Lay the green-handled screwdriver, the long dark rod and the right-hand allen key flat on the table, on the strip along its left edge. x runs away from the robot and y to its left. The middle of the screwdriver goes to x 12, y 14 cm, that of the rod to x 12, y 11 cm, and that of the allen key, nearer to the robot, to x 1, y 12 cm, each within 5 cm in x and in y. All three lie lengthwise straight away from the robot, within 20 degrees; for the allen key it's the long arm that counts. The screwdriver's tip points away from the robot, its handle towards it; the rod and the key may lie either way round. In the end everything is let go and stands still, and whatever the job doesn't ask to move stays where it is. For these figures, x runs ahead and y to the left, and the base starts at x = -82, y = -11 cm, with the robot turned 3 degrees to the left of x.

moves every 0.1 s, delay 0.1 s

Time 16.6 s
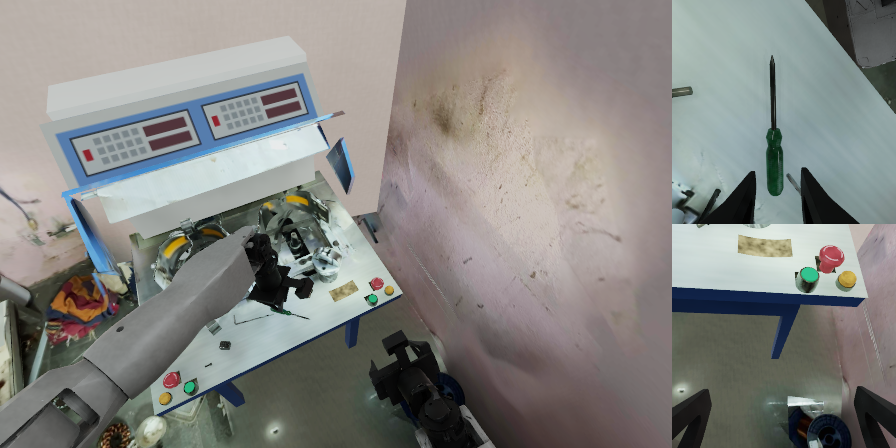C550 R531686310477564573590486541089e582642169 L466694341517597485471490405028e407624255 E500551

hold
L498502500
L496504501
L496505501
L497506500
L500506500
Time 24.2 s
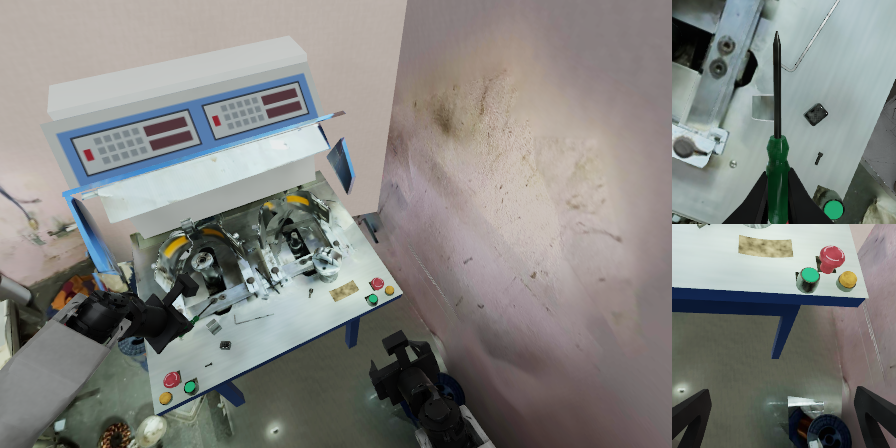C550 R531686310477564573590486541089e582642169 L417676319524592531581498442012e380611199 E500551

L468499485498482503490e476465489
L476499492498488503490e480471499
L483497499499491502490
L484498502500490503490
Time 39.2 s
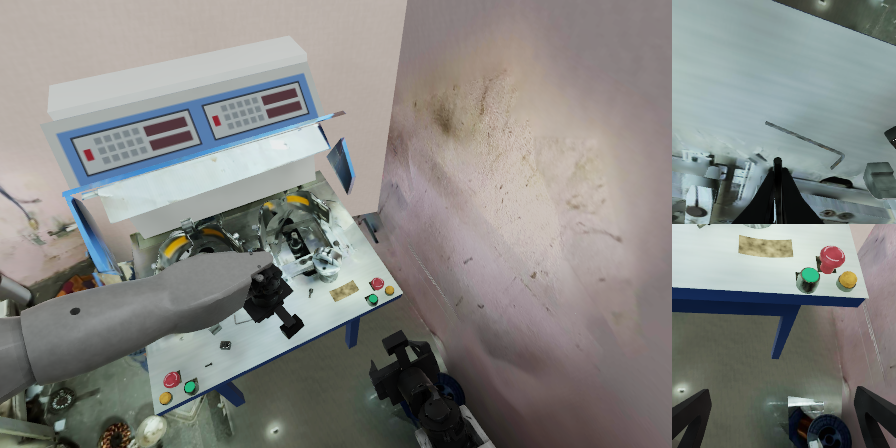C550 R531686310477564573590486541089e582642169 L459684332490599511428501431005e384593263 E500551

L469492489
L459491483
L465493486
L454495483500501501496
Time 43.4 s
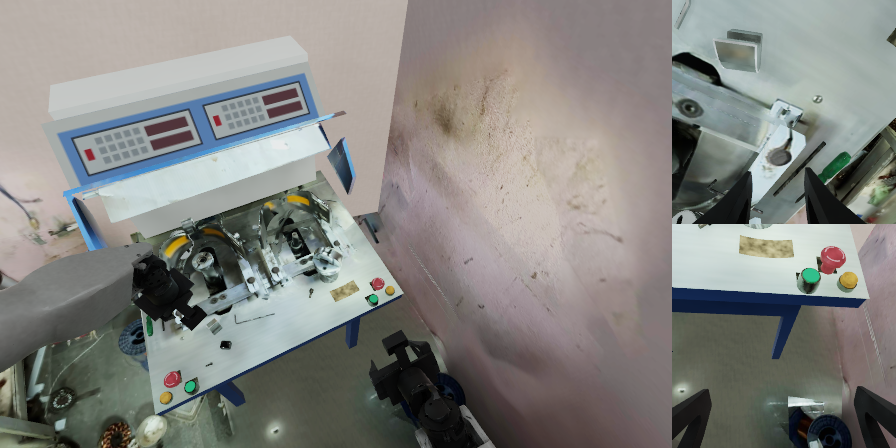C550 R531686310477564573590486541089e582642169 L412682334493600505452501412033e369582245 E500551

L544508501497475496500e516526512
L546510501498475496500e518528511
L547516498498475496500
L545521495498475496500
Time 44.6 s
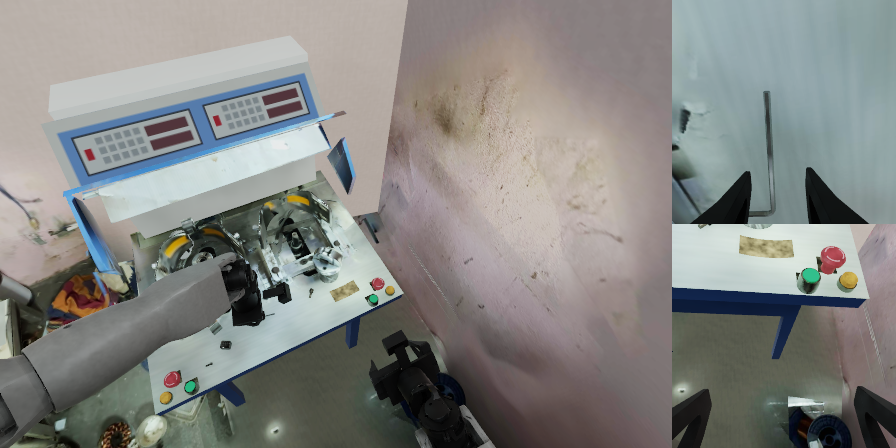C550 R531686310477564573590486541089e582642169 L448702335500600500526500404034e388608254 E500551

hold
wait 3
L505500498
L509500497
L509501497
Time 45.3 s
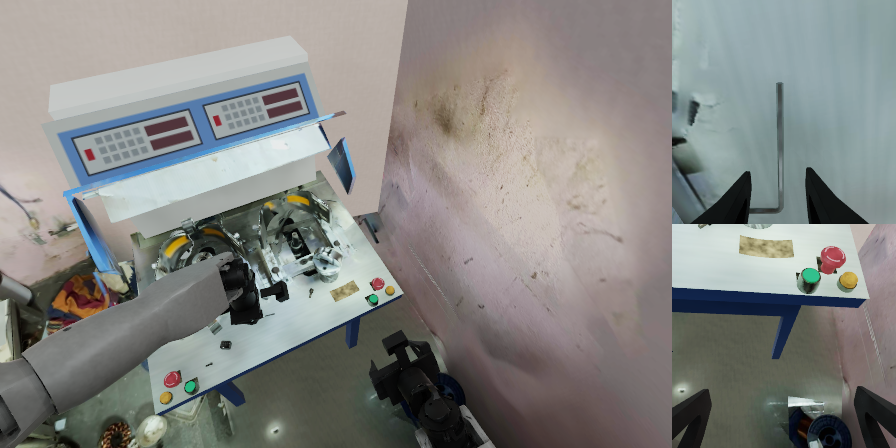C550 R531686310477564573590486541089e582642169 L447702336500600501527501404034e389609253 E500551

L507503498
L503505500
L501506500
L501507500
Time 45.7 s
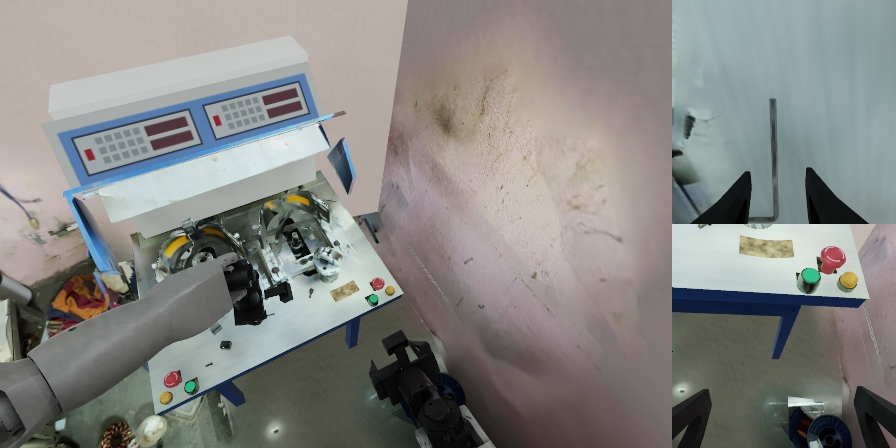C550 R531686310477564573590486541089e582642169 L449702336500600501527501404034e390610253 E500551

L501506499
L501505500
L501504500
L501504500
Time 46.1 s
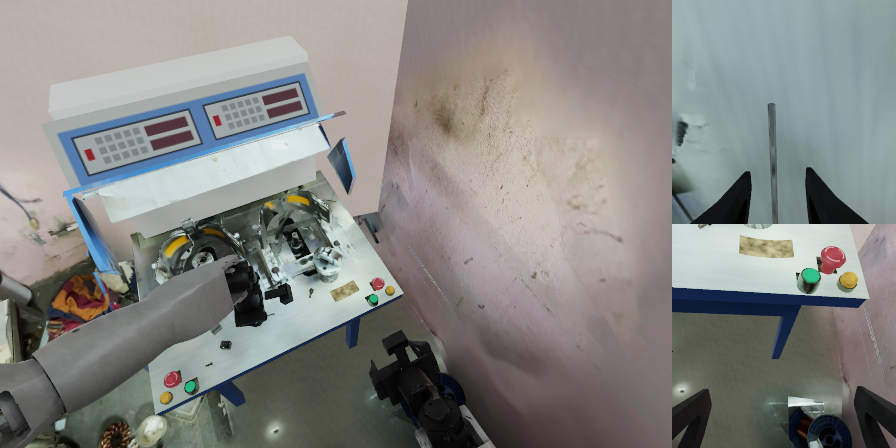C550 R531686310477564573590486541089e582642169 L449704336500600501527501404034e390611253 E500551

L502503499e503506496
L501502500e503505496
L502504496
L501502499
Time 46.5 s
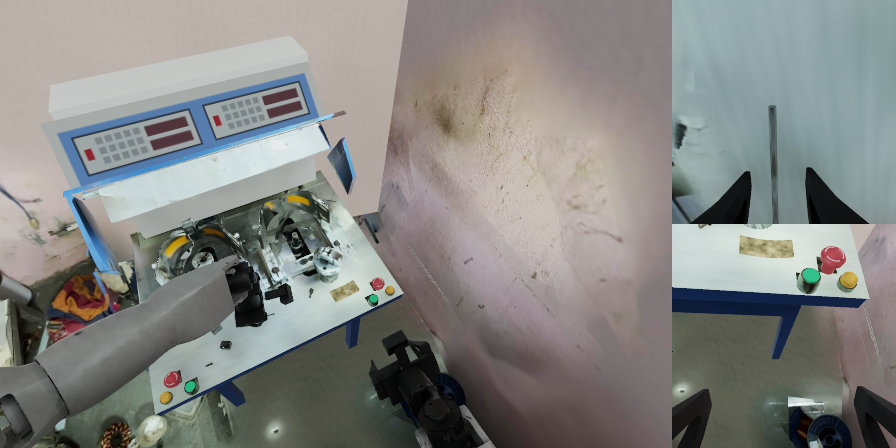C550 R531686310477564573590486541089e582642169 L449705336500600501527501404034e391612252 E500551

hold
hold
L501500500500500500473
L501499500500500500473
L501499499500500500479
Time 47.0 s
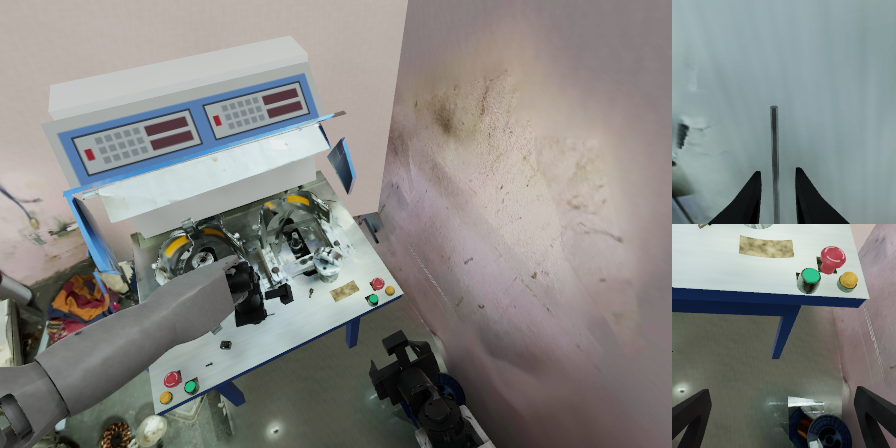C550 R531686310477564573590486541089e582642169 L449704337500600502527502404003e391612252 E500551

L501499498
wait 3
L500494498
L500488499
L500476501
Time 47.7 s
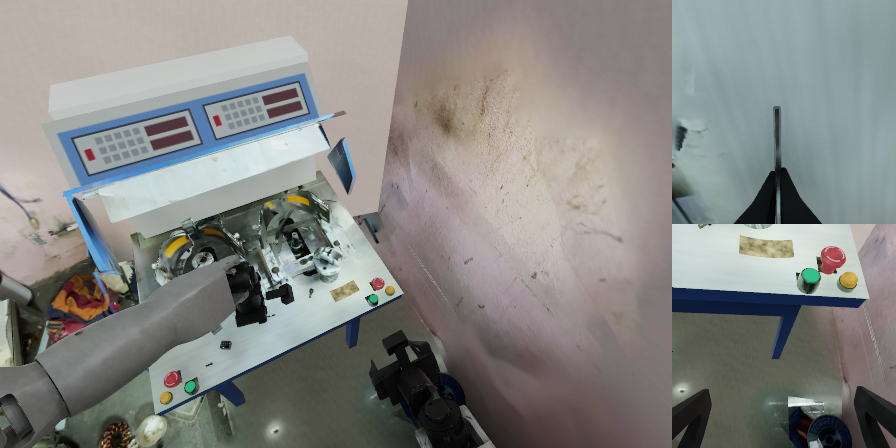C550 R531686310477564573590486541089e582642169 L451703335501600500526500404003e390611252 E500551

L496467502
L494475505
L494487507
L496496504
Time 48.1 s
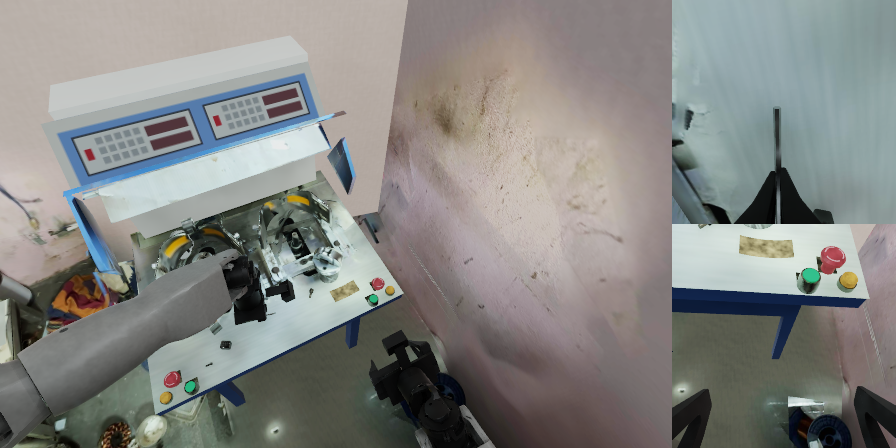C550 R531686310477564573590486541089e582642169 L450695335501600500526500403003e388608253 E500551

L497498502
L498499502
L499499501
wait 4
L496490498500506499498
L492480495500512498498
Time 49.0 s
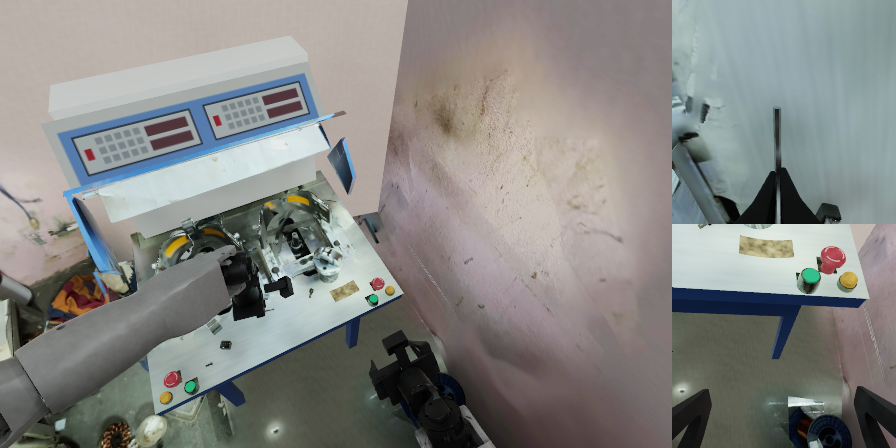C550 R531686310477564573590486541089e582642169 L451694335502600500524500403003e386606252 E500551

L478471492501518499498
L468467492502521500498
L458469490501523500498
L454475486501524501498
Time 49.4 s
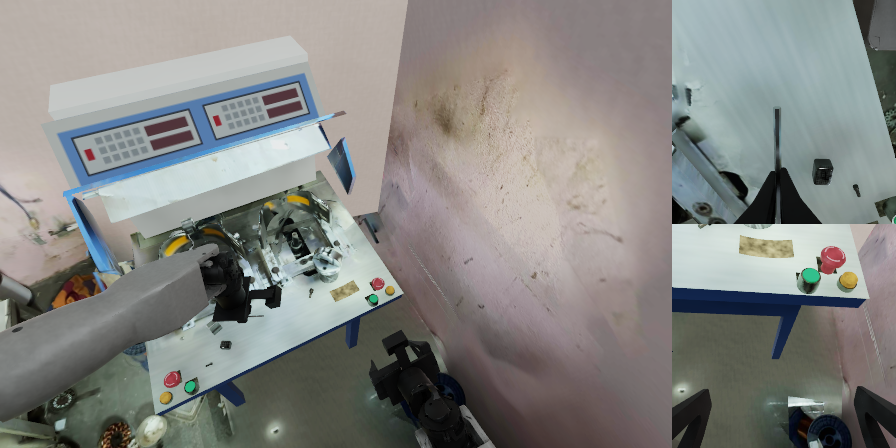C550 R531686310477564573590486541089e582642169 L442683330505600500493500400003e377596248 E500551

L452484483501524502498
L452490481500523502498
L453496480500523502498
L454499482501523502498
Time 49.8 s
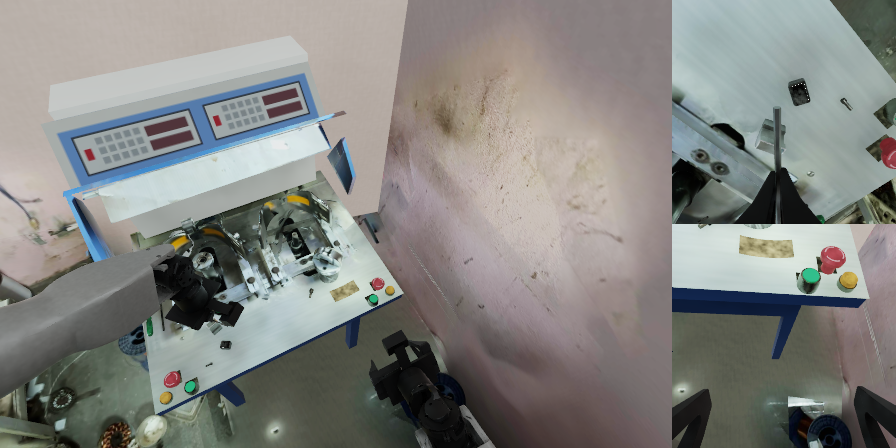C550 R531686310477564573590486541089e582642169 L425679324503600500459501409003e368584240 E500551

L455504483500523501498
L456508483500524501498
L456515482500524501498
L456519481500525501498
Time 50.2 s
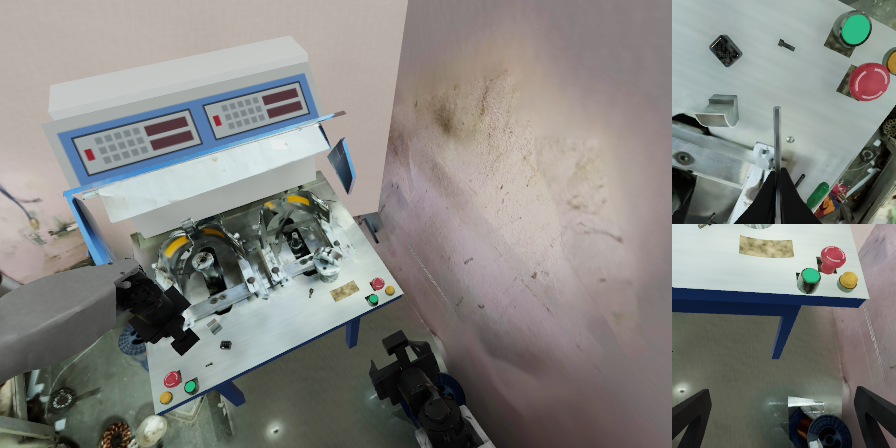C550 R531686310477564573590486541089e582642169 L409682318502600501429503430003e364577233 E500551

L461528483499523501498
L466534485499521501498
L479535490499513501498
L493534493499506500498
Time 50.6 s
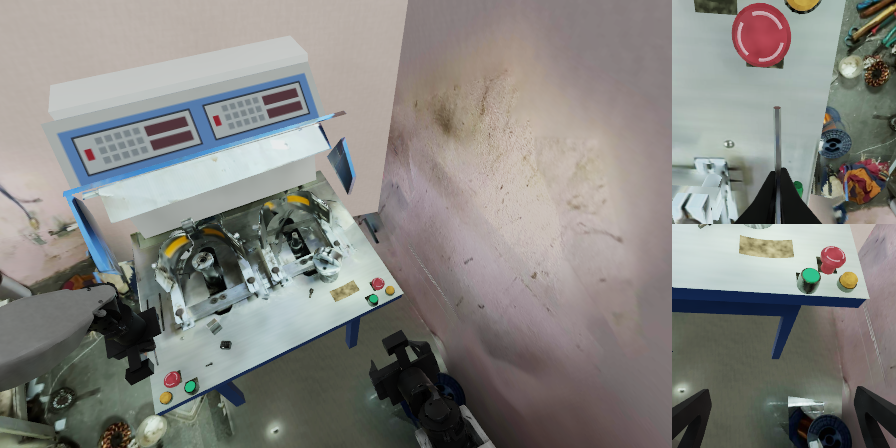C550 R531686310477564573590486541089e582642169 L393694313499600501412499453003e363576230 E500551

L504526498e507520503
L506519500e507517502
L503515496
L501511497
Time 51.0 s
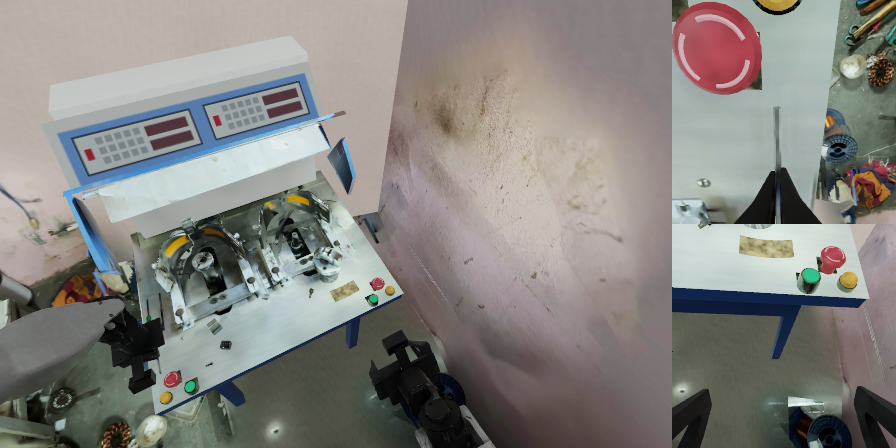C550 R531686310477564573590486541089e582642169 L394702312501600501411501454003e364581230 E500551

L501505499
L502502500
hold
hold
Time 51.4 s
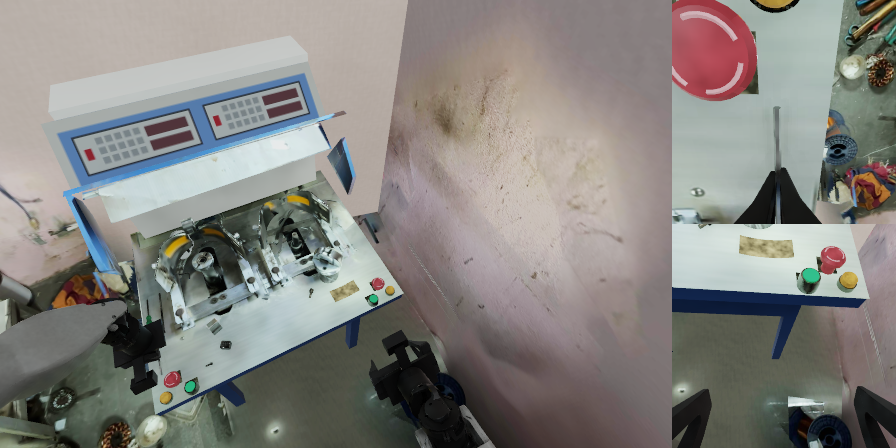C550 R531686310477564573590486541089e582642169 L394703313501600501411501454003e365582231 E500551

hold
L500501499500500500514
L500501499500500500514
L500500499500500500511
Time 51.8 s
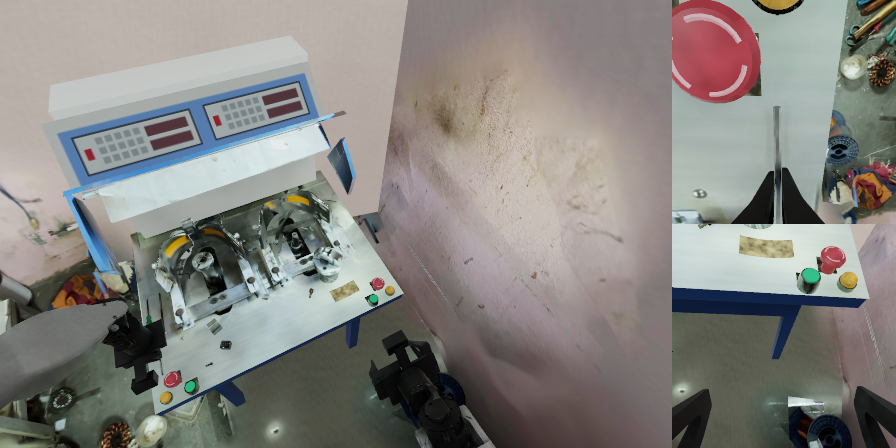C550 R531686310477564573590486541089e582642169 L395703312501600501411501455015e365582231 E500551

hold
hold
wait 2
L500488500
L499476500
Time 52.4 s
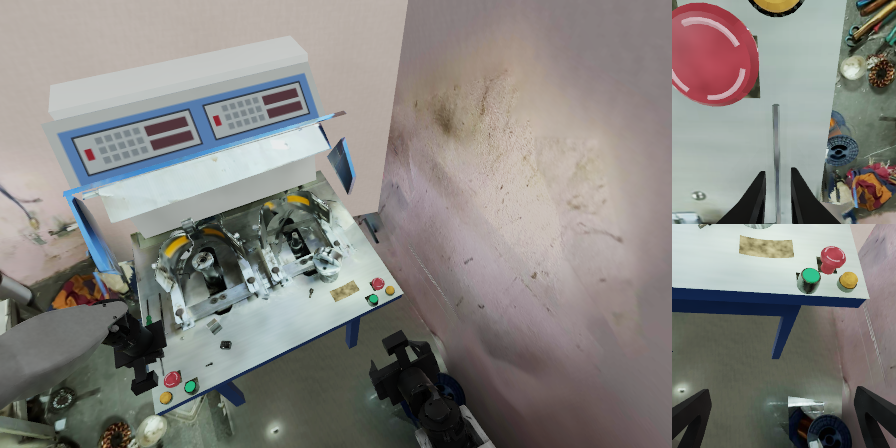C550 R531686310477564573590486541089e582642169 L395703312501600501411501455016e364580230 E500551

L501459494500500500508
L496448489500500501508
L498450480501499501519
L501458471501499501516
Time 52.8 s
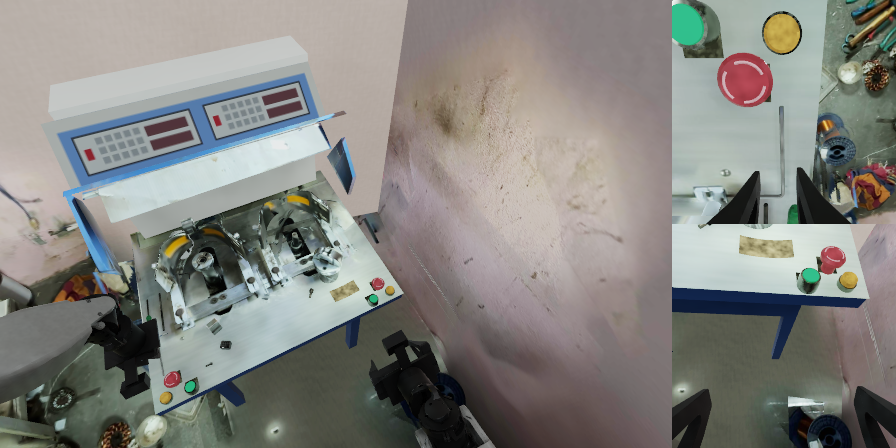C550 R531686310477564573590486541089e582642169 L397686308502600501411502455029e361572225 E500551

L502470473500500501516
L501481475499500501509
L497491488
L499496495
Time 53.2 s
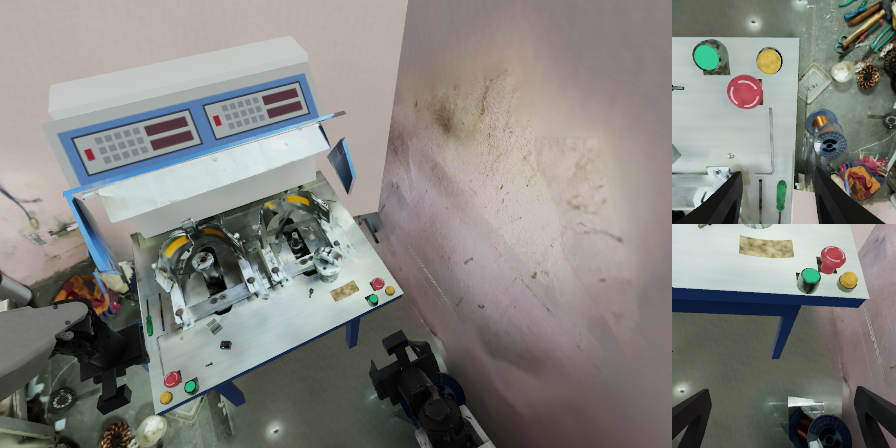C550 R531686310477564573590486541089e582642169 L398677299500600501411501455045e358562219 E500551

hold
hold
hold
hold
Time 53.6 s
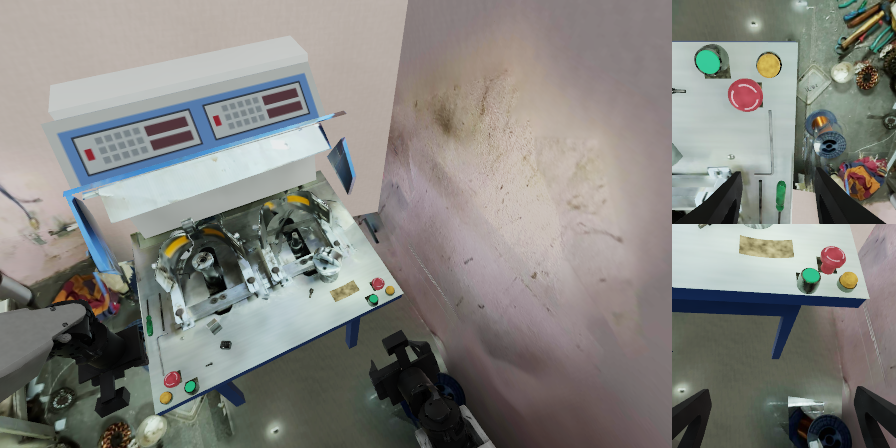C550 R531686310477564573590486541089e582642169 L398677299501600501411501455045e358561218 E500551

hold
hold
hold
hold
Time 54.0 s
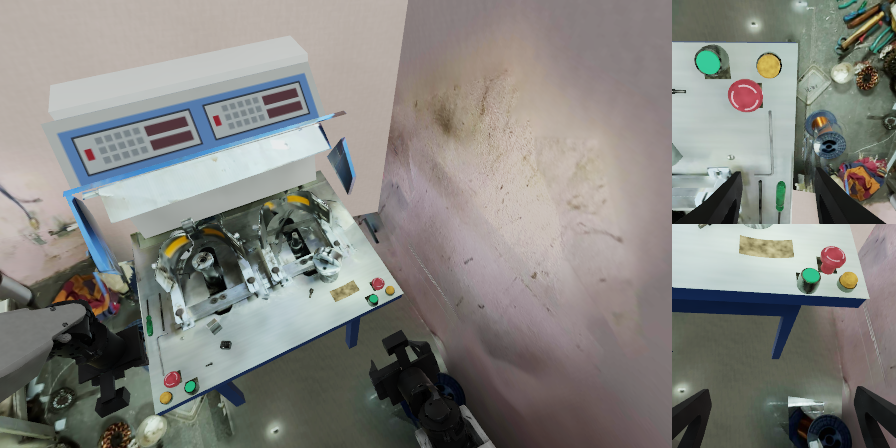C550 R531686310477564573590486541089e582642169 L398677299501600501411501455045e358561218 E500551

hold
hold
hold
hold
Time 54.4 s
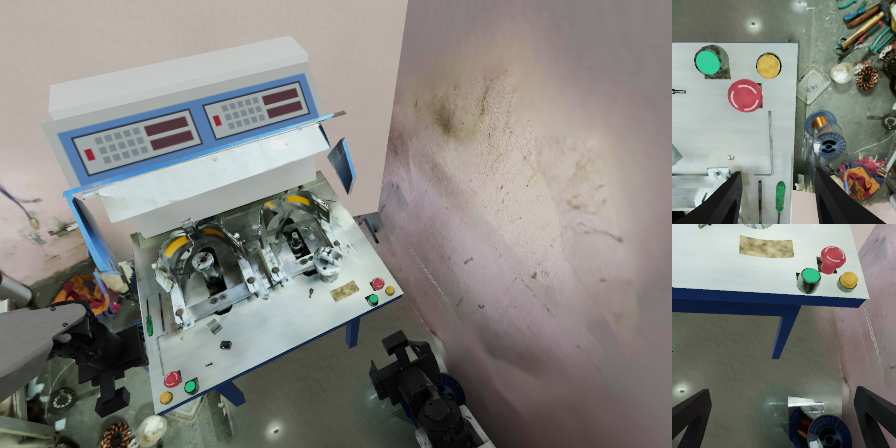C550 R531686310477564573590486541089e582642169 L398677299501600501411501455045e358561218 E500551

done
